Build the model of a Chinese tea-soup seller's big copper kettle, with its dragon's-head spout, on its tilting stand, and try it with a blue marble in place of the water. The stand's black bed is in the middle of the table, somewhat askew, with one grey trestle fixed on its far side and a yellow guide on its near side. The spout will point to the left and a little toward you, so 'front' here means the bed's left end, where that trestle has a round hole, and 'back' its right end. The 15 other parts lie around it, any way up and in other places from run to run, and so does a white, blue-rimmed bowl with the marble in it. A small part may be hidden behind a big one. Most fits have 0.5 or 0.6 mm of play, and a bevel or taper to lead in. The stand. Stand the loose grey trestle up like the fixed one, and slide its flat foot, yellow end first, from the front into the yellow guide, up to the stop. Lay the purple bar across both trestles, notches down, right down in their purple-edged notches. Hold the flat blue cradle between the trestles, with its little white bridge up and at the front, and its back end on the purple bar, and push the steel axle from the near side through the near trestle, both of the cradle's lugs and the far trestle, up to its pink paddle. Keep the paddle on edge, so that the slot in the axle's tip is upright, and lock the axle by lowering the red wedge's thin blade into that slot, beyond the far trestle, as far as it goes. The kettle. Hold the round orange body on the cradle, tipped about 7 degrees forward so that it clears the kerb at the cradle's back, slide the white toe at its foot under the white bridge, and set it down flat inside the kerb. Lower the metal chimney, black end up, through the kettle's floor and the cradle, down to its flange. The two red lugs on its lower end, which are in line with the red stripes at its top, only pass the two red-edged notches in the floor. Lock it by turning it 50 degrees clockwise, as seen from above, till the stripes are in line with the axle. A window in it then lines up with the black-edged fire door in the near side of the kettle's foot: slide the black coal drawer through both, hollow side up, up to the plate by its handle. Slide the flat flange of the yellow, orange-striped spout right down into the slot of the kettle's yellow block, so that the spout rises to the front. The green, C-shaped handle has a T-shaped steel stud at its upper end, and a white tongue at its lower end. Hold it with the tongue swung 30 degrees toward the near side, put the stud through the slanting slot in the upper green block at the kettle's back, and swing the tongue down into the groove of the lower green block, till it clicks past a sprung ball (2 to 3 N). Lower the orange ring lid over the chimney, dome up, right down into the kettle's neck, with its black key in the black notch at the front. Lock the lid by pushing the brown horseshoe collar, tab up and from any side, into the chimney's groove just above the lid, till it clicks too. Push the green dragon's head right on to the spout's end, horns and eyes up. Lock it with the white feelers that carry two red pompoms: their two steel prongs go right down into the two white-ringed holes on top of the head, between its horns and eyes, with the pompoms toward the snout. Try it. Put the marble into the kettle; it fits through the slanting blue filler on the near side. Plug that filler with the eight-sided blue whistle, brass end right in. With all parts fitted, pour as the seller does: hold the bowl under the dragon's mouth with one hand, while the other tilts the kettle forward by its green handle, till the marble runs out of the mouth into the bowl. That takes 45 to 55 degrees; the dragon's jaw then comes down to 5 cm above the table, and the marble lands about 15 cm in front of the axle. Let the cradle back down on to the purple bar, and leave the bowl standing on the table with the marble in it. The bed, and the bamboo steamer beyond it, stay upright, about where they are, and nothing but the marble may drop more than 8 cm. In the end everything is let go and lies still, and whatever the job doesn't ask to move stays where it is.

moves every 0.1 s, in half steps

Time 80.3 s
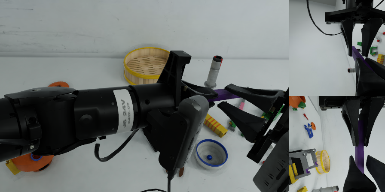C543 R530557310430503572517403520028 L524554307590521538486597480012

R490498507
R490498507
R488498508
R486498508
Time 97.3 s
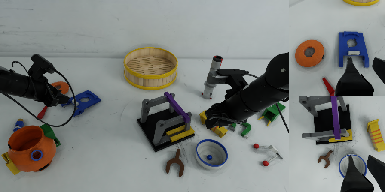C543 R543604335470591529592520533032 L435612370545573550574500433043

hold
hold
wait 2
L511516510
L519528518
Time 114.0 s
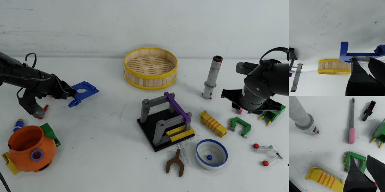C543 R575612358526585547590497456028 L441611375545574550425500567027

R519510533512512497500
R516510530510510498500
R513510525508508498500
R513508523507506497500
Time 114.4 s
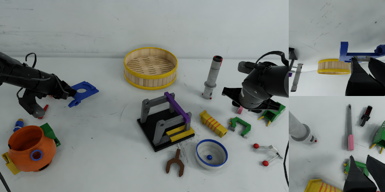C543 R577613361529582549587499451028 L441611375545574550425500567027

R511508524505506498500
R511508524505506498500
R509508520505504498500
R508506514
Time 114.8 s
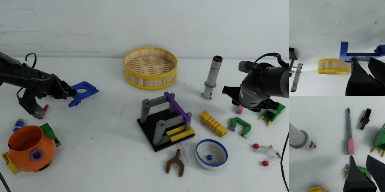C543 R579614363531581550586499448028 L441611375545574550425500567027

R505506511
R503504507
R502504505
R502504505
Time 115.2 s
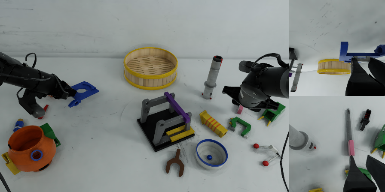C543 R579614364531580551585500448028 L441611375545574550425500567027

R502504505
R502504505
R500502504
hold
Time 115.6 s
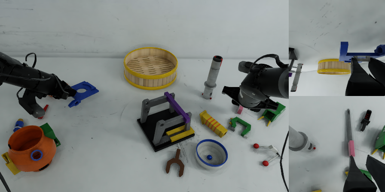C543 R579615365532580551585499448028 L441611375545574550425500567027

hold
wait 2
R505518511
R508532523
R512538525501502502500
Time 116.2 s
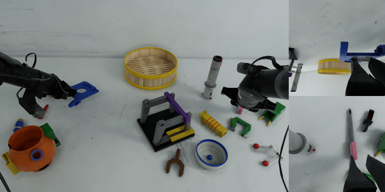C543 R580617366532580551585499448028 L441611375545574550425500567027

R508524518
R508518514
R508516514
R508518514
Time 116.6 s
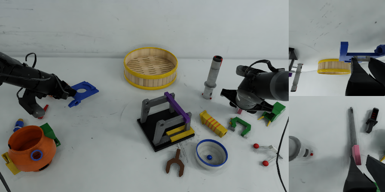C543 R581621369532580551585500447028 L441611375545574550425500567027

R508516512
R507514510
R506508508
R506508508
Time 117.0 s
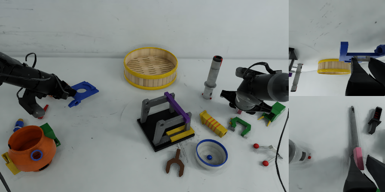C543 R582624371532580551585500447028 L441611375545574550425500567027

R506510508
R506510508
R504508505
R503502503
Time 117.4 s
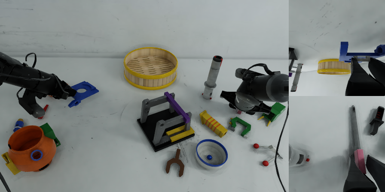C543 R583626372532580551585500447028 L441611375545574550425500567027

hold
hold
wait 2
R500500500500500500472
R500498500500500500472
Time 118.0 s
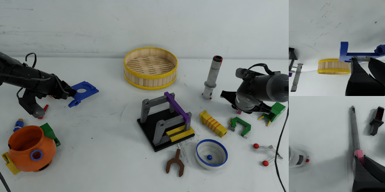C543 R583626372532580551585500447012 L441611375545574550425500567027

R497476497500500500487
R496452495500500500489
R495432494500500500489
R495416494502500499489
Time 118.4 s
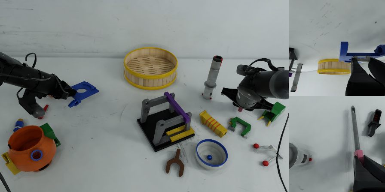C543 R583623372531580551585500448012 L441611375545574550425500567027

R496434495
R496460495
R496480495
R494484496
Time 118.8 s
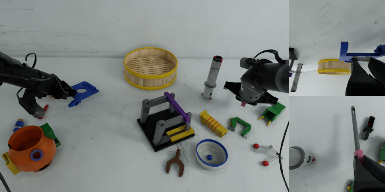C543 R583616372532580551585500447012 L441611375545574550425500567027

R495484498
R497484497
R497486497
R497490499
R496494500
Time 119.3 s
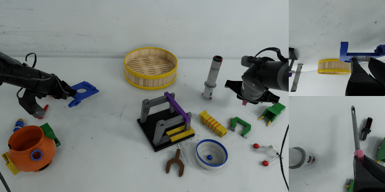C543 R583614371532580551585500447012 L441611375545574550425500567027

hold
hold
hold
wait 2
R507488477496500502490 L522478499502504499490
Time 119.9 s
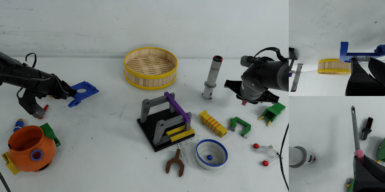C543 R583614371532580551585500447012 L441611375545574550425500567027

R514474454491500504490 L542458496504508500490
R519468436488498508490 L559440495504510500490
R517480450491500504490 L549452497504508500490
R519486445490500507490 L557460494504510500490
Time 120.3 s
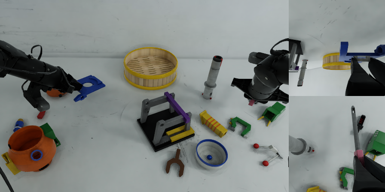C543 R583608363528583549586501449012 L448604374547573550428499570027

R515486436490498507490 L566464490504512500490
R514480425488496508490 L580460488504514500490
R513488448492498506490 L560468492504510500490
R508488446491496509490 L560472488505510498490
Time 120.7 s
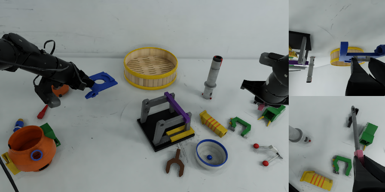C543 R584604355525585546587502450012 L458599372550572548433498574027

R504488437492494510490 L568474484506512499490
R503484424491494513490 L579472481506514499490
R502490446493496510490 L561482485504510498490
R497492446493494510490 L561484483504508498490
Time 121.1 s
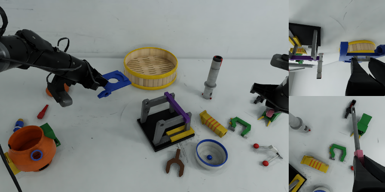C543 R584599344517588544589506454012 L469595369554571545439496579027

R491492438494492511490 L565484479506510499490
R490488425495490513490 L577482476508512498490
R494494448496494511490 L557488481506508499490
R489494448499492512490 L558492478505508498490
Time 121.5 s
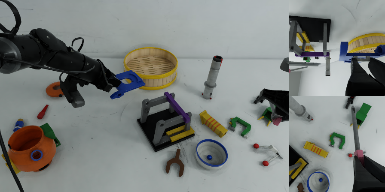C543 R582596334509590543590511459012 L479593365557569544444494583027

R484494441500490513490 L565492473505508498490
R478490429500486515490 L577490467507512497490
R485496452499492512490 L560490477505508498490
R481496454501490513490 L558492473505508498490
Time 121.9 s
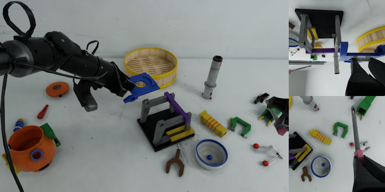C543 R578593325499590544592518465012 L490592360561568541450492586027

R476496447504488514490 L563496469505508498490
R471494441505486515490 L569496464507510497490
R476498456503490512490 L556496472505508496490
R480500465504492509490 L544500476505506496490
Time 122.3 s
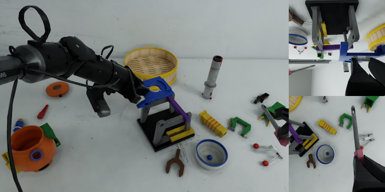C543 R574591317491588546593524473012 L499591355563567539454491588027

R482502471504492509490 L537504479505504498490
R483502473506494508490 L537506479505504498490
R486502478503494507490 L533506481504504498490
R490502483503496507490 L526504484
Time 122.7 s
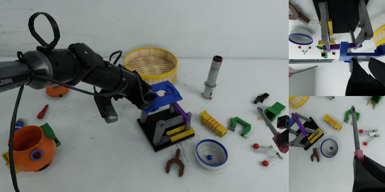C543 R571590312484586548593529479012 L504593351565565538457490590027

R492502486502498505490 L521502488504502498490
R494504487502498505490 L519502489
R495504489 L520502491504502498490
R495506489502498504490 L520502491
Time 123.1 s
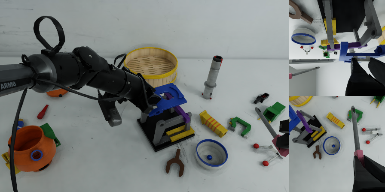C543 R569589310481585550593531482012 L507593349566565538459489591027

R495506489 L517502490504502498490
R497506493 L513502494
R499506498 L507500497
R500506500 L506500499
